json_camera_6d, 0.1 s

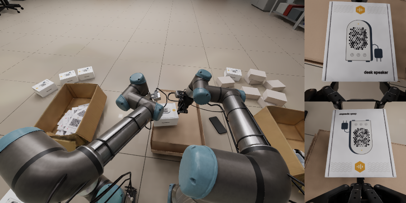R 171 73 892, -30 67 68, -7 -72 69, 0. L -5 89 889, 22 66 72, 8 72 -69, 88. Camera 948, 1 -69 -72
{"right": {"position": [0.171, 0.073, 0.892], "rotation": [-0.951, -0.158, -0.264, -0.071, -0.722, 0.688], "gripper": 0.000}, "left": {"position": [-0.005, 0.089, 0.889], "rotation": [0.972, -0.208, -0.112, 0.075, 0.722, -0.687], "gripper": 0.088}}

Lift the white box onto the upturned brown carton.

{"right": {"position": [0.191, 0.076, 0.890], "rotation": [-0.953, -0.182, -0.241, -0.036, -0.723, 0.690], "gripper": 0.000}, "left": {"position": [0.020, 0.087, 0.891], "rotation": [0.974, -0.183, -0.136, 0.040, 0.723, -0.689], "gripper": 0.088}}
